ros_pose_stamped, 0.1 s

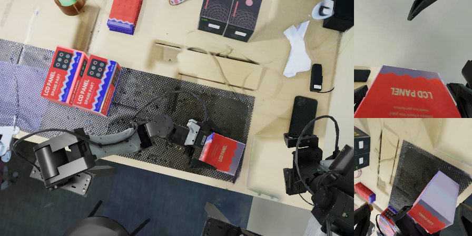R 286 -305 294, 41 28 -87, -77 -39 -50, 98. L 243 -147 192, -4 -100 0, -99 4 15, 97. Camera 171 -45 1035, 14 5 -99, 33 -94 0
right_pose: {position: {x: 0.2865, y: -0.3052, z: 0.2941}, orientation: {x: -0.827, y: 0.499, z: -0.109, w: 0.235}}
right_gripper: {position: 0.0980}
left_pose: {position: {x: 0.2432, y: -0.1471, z: 0.1919}, orientation: {x: 0.526, y: -0.472, z: 0.450, w: 0.546}}
left_gripper: {position: 0.0972}

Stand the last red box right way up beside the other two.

right_pose: {position: {x: 0.2836, y: -0.3100, z: 0.3064}, orientation: {x: -0.833, y: 0.483, z: -0.138, w: 0.231}}
right_gripper: {position: 0.0982}
left_pose: {position: {x: 0.2316, y: -0.1415, z: 0.1762}, orientation: {x: 0.490, y: -0.512, z: 0.484, w: 0.512}}
left_gripper: {position: 0.0982}
